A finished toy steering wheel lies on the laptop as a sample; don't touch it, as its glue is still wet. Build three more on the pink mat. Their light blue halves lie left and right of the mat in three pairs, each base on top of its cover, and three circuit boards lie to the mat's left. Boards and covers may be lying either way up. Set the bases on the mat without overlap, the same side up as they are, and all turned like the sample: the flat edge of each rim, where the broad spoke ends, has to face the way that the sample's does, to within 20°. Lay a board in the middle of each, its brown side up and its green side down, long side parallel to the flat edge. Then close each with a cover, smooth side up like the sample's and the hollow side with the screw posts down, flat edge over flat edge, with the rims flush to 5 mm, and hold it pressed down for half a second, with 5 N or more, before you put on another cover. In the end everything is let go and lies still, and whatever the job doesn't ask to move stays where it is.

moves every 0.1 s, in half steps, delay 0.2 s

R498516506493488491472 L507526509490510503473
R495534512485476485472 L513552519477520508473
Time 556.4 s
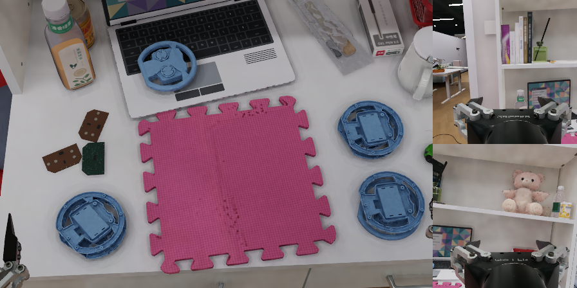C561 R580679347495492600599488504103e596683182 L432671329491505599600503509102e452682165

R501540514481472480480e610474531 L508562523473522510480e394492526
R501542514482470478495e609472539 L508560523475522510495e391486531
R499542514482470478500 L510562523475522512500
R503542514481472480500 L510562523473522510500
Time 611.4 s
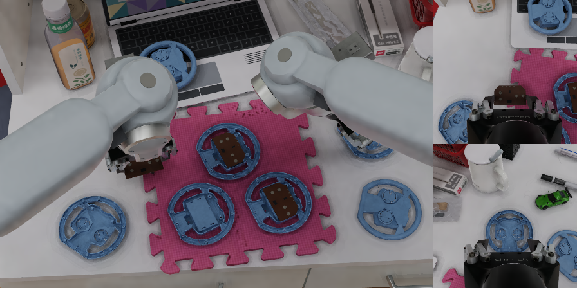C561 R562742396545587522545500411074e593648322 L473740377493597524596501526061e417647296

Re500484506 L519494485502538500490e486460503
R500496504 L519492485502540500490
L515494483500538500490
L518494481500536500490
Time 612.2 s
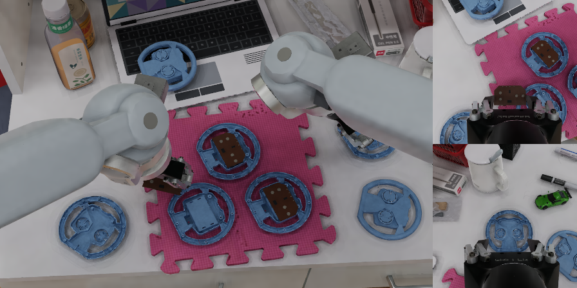C561 R562742396545587522545499411074e593646322 L482740370509597524596499471061e413630297

L513496483502536502490
L518498479500538502490e521454510
L520496481500540502490e523456512
L515494485502538500490
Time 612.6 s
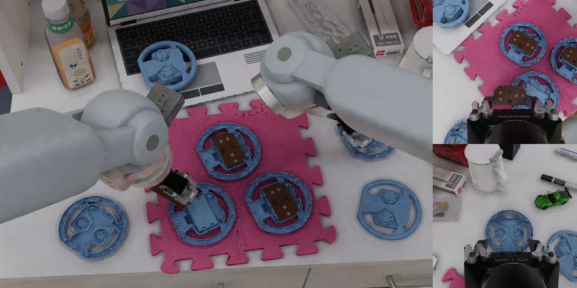C561 R562742396545587522545500411074e592646322 L486740366514597521584499445061e417617300

L515496483502536500490
L509496489500520500490e525462510
L513494491500518500490e535454513
L509494493502524502490
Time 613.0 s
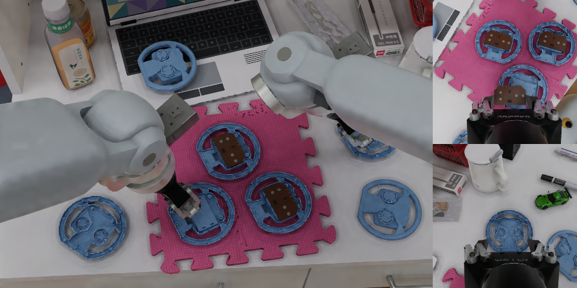C561 R562742396545587522545500411074e592646322 L489740362519597517567500426061e421611302

L509496491502524500490
L504496496500514500490e530468506
L504496496500512500490e537462509
L504494496502518500490
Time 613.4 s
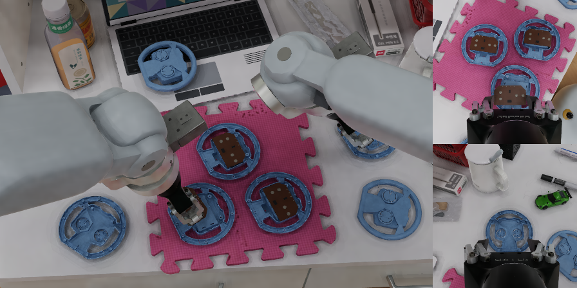C561 R562742396545587522545500411074e592646322 L492740359522597513555499416061e427605304

L502496494502520500490
L506496494500518500490
L506496498500510500490e520484504
L500494504e514486501
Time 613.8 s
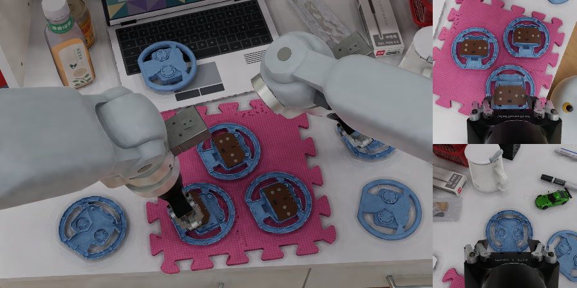C561 R562742396545587522545500411074e592646322 L493740358523597511544499410061e431601305

L498494504
L498496504
L498496502
L500496502
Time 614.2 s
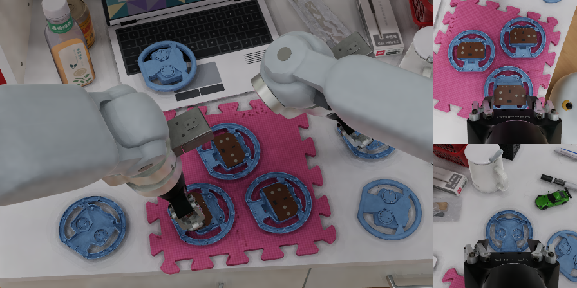C561 R562742396545587522545500411074e592646322 L494740358524597510542500409061e433600306

L500496502
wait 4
R510520499 L510516505
R518540499500502500500 L519530512500496500490
R522542496 L517532507
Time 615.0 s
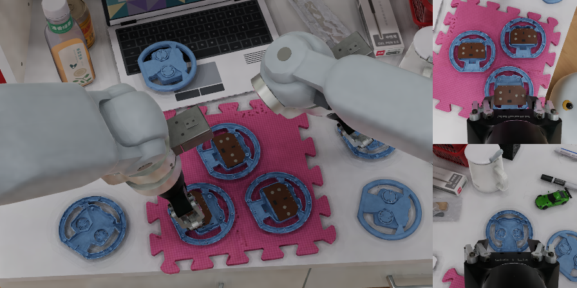C561 R562742396544587523545500411074e592646322 L494740358524597511542500409061e433600306

R518528499 L508522505
R512518503 L502512504
R510516503 L502508502
R508514501 L502504502502500500514
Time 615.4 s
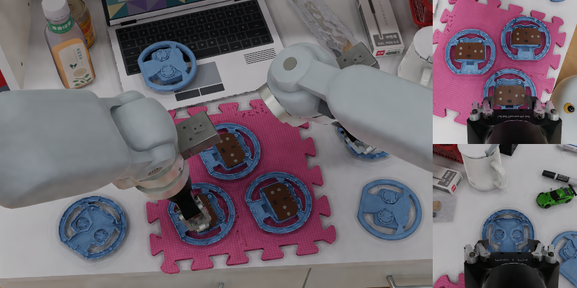C561 R565749396545587522545500411074e592649321 L496745359523597511543499410061e435604308

R506512500 L502502502500500500507
R504508500
R502504498
R500502498500500500480 L500492498
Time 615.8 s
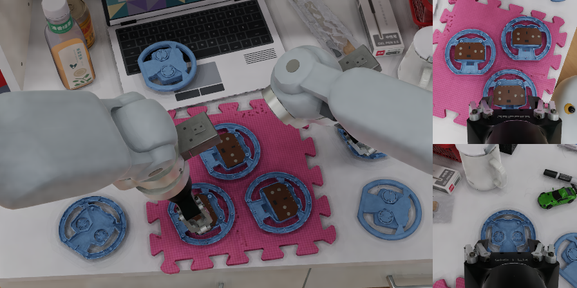C561 R566751397545587522545500410074e592650321 L496745359524597511544500410068e436604308

R502502498500500500480 L500482500e506480498
R502502498500500500486 L502464502e499470492
R502502500500500500492 L500454500500498498500
R500474498502500502492 L502466498497494492500
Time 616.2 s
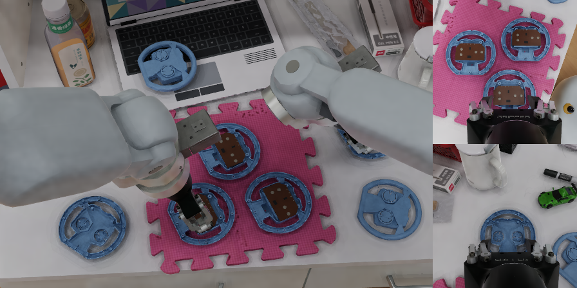C561 R566751397545587522545500411063e593650321 L496742359523597511543500410068e435602307

R494444496504498504492 L502480500495492488500
R490422499504496506490 L502488502495490486500
R492448501502496504490 L502492502497494492500
R479470492509490515490 L502490500493490485500e487500493
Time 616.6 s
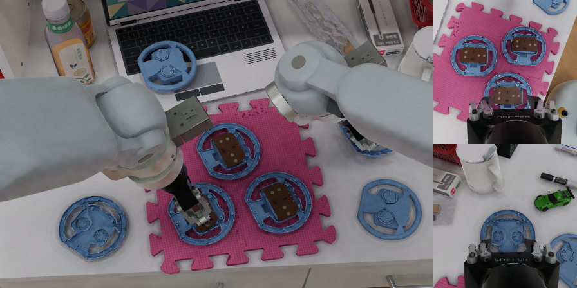C561 R566745396543587523545502411063e597648320 L496737359529595510547495412068e432600305

R462478477514482525490 L506484500490482475500e469506487
R454474470514480529490 L491482507490476473500
R450478468514480529490 L496482504490478471500
R452478468516480531490e577528446 L504482502488480471500
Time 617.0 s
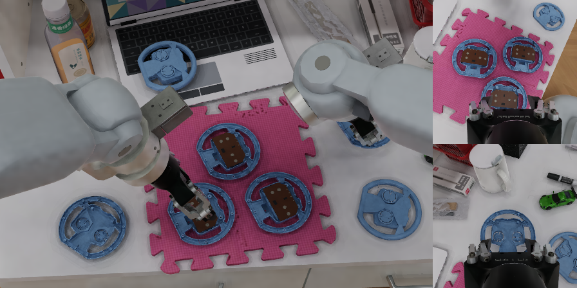C561 R560737394529590533552514416063e608645317 L497735359541591508554483418068e427601303

R455480466516480531490e573538440 L504482504488478471500
R455480466514480531490 L502480506490478471500
R452478468514480529490 L500482502488478471500
R456476470516480529490 L502482502488478471500
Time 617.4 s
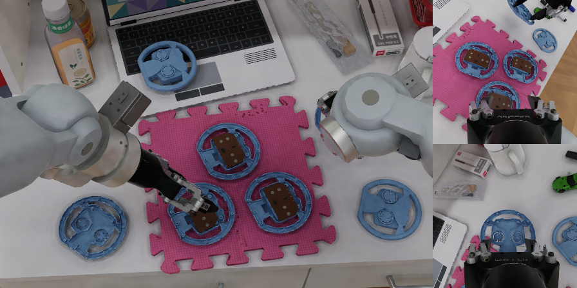C561 R549732388500588548558539428063e625649305 L498730359560580509561462430068e416607298

R454478468516480529490e547532436 L502480504490478471500
R459480467514480529490e543534435 L502480504490478471500
R457482466514480529490 L502480504488480471500
R460480471514482529490 L502482502488480471500
